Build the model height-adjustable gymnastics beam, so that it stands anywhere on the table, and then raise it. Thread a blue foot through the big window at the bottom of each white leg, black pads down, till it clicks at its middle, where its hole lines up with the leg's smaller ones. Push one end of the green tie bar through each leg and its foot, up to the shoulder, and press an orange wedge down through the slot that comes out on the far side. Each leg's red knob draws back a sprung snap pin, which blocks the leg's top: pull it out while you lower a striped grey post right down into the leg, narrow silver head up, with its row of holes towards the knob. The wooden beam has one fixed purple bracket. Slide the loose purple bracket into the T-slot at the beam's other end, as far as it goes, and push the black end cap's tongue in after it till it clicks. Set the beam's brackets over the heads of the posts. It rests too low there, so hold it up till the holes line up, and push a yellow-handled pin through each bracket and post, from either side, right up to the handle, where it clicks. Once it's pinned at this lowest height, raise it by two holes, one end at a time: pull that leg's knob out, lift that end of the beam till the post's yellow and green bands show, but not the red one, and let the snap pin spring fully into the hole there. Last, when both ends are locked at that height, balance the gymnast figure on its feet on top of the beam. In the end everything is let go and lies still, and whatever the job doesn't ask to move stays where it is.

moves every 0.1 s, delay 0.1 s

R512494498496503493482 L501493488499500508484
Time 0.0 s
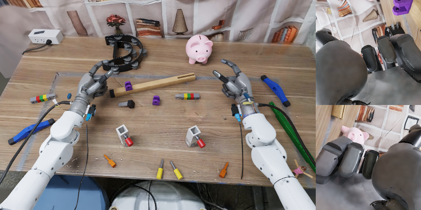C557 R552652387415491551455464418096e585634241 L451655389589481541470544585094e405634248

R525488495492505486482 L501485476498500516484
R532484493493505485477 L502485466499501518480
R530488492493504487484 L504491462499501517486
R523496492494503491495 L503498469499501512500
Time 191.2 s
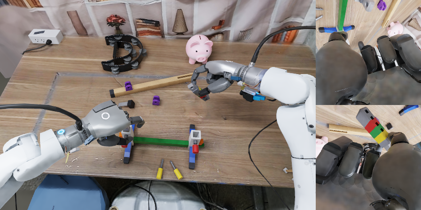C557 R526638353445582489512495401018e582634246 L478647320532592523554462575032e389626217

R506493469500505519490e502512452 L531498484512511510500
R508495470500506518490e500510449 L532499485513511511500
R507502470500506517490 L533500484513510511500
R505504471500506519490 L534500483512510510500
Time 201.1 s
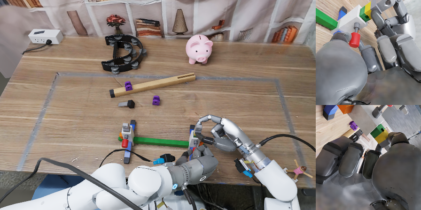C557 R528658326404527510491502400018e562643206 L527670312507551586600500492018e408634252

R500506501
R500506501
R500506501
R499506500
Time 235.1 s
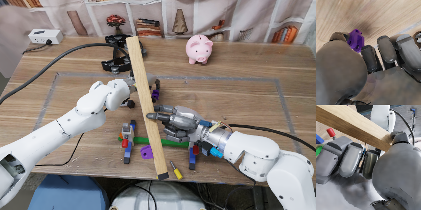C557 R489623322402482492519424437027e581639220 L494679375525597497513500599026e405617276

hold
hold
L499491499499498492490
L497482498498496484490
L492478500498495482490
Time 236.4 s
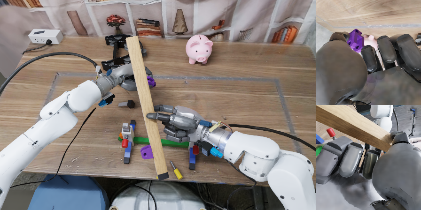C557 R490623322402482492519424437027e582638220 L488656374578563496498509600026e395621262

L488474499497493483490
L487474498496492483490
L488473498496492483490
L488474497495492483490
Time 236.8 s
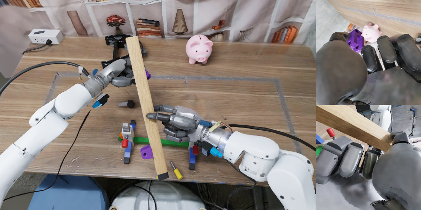C557 R489623322402482492519424437027e582638220 L483645374591541502490518598026e394624255

L487474497495492483490
L487474496495491484490
L487474496494491484490
R510494491500500499490 L490478496495493486490
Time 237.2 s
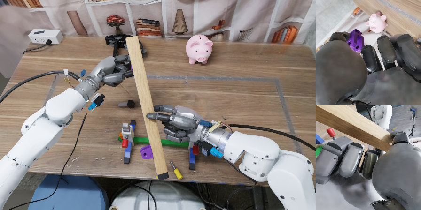C557 R489623322402482492519424437027e583638220 L478634373598518510484530594026e394627248

R521488482501499498490 L491482496496494489490
R527485479501500497490 L492484496496495490490
R519490487 L495489497498497494490
R514510492501500496490e520486486 L494489497497496493490
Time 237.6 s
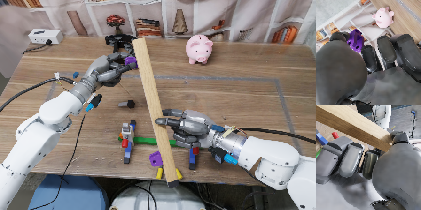C557 R496619315402484491518424437027e587635215 L475626372598504517483538591026e395629243

R513528492501499493490e524482482 L492486496494494490490
R513533492500499493490 L493485495495494490490e500503490
R501530499500499496490 L493485495496495491490e500502491
R492532508500500497490 L494487495495495491490
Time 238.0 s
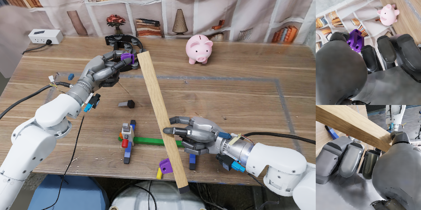C557 R501628313401493490512424436027e593631210 L472621371597492525482548586026e395631239

R487534509499499498490 L493487495495495490490
R490522505 L496490496497497494490
R487520508499499499490 L496492495496497494490
R485521512 L496491494495496493490
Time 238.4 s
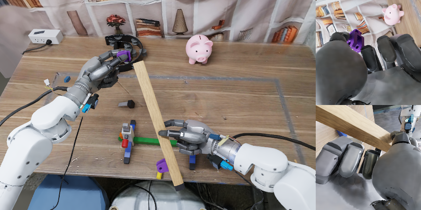C557 R497639317401496490510424436027e592632213 L470616369594483531483556581026e397633236

R484520512500500499490 L496492494496496493490
R486517509 L496493495497497494490
R490511507 L497496497497498496490
R495505503 L497494494495497495490
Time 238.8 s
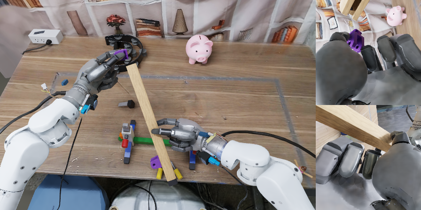C557 R492646322401497490509424436027e590634217 L469614368590477536485562577026e400635234

R498501501 L498493492494496492490
L498493491494497492490
L498496493495498495490
L498496494497498496490
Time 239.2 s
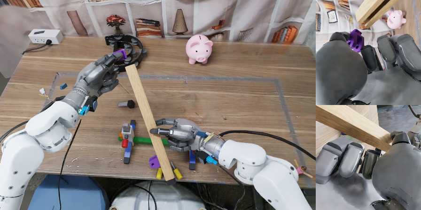C557 R491647322401497490509424436027e589634218 L468611365586472542488570570026e403637231

L499498493496498495490
L500500492495498495490
L500498493495497495490
L500499495497498497490
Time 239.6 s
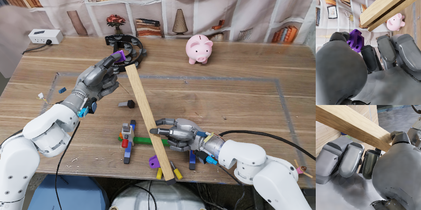C557 R491647322401497490509424436027e589634218 L467611362583469547491575565026e405638230

L500499498
hold
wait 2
L501503498
L503505497500501501490
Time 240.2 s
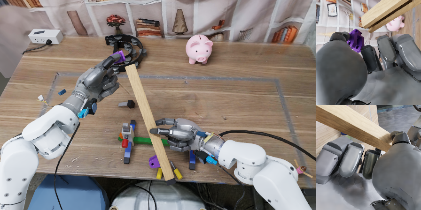C557 R491647322401497490509424436027e589634218 L467610362581468548492576564026e407639229

L504506496
L504506496499501501490
L503505497
L502502498
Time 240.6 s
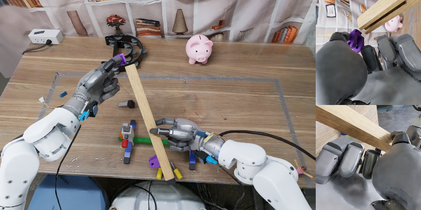C557 R491647322401497490509424436027e589634218 L468612360582469548492577564026e406639228

L502501499
L502501499
L502501499
L502501499
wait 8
L501502498
L502504496
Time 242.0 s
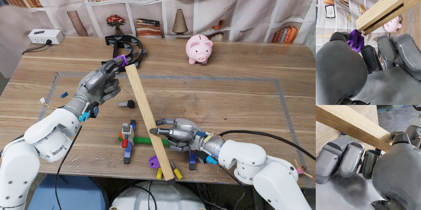C557 R491647322401497490509424436027e589634218 L469613360582470548491577564026e406639227

L502504495
L503504495
L503504495
L503504495
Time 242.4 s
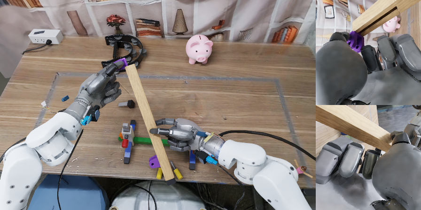C557 R491647322401497490509424436027e589634218 L469614358582470548491577564026e406639225

L503504495
L503504494
L503505495
L503505495
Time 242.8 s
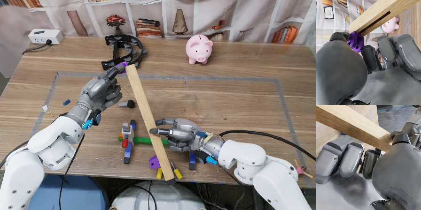C557 R491647322401497489509424436027e589634218 L470616356582470548491577564026e406639223

L504504495
L504504495
L504504495
L503505494
